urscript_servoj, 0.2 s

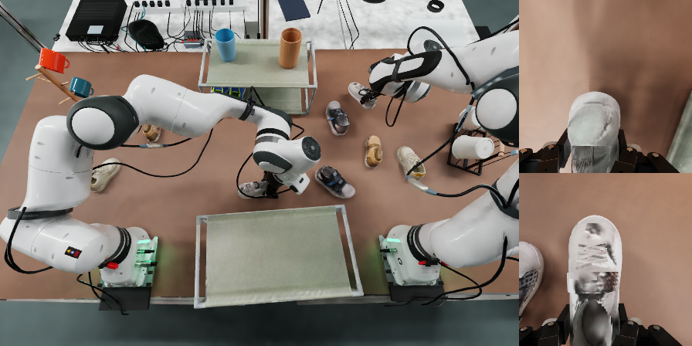R joints 15 24 -8 -124 28 160 -46, 624 -463 77, 24 12 -96, 49 -87 1, 50. L joints -21 57 -61 -99 52 98 -16, 216 8 63, -2 34 -94, -100 -8 0, 49. Camera -50 18 932, 35 1 -94, -1 -100 -1
servoj([0.2534, 0.4180, -0.1463, -2.1581, 0.4828, 2.7888, -0.8094]) # right
rq_move(112) # right
servoj([-0.3692, 0.9932, -1.0701, -1.7266, 0.9051, 1.7187, -0.2774]) # left
rq_move(115) # left

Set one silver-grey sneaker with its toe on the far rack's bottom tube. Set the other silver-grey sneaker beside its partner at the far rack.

servoj([0.2706, 0.4038, -0.1696, -2.1620, 0.4576, 2.7588, -0.7732]) # right
rq_move(225) # right
servoj([-0.3317, 0.9457, -1.0978, -1.7678, 0.8723, 1.6770, -0.2612]) # left
rq_move(230) # left
